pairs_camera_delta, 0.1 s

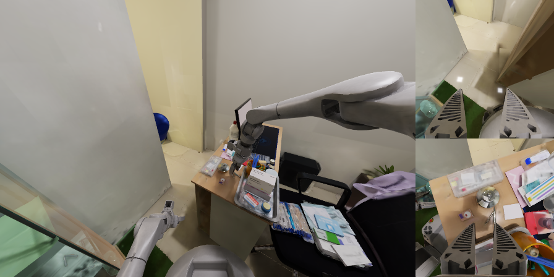R 169 210 744, -9 77 63, 76 -35 54, 54. L -220 524 772, -2 50 87, 100 2 1, 119. Base. Camera 642, 1 -84 -54

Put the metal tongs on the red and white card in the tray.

R: position x=+2 y=-6 z=+10 rotation rx=-0.3 ry=+0.5 rz=+0.4 grip=+1 | L: position x=+0 y=+0 z=+0 | base forward=+0 left=+0 turn_left=+0.0
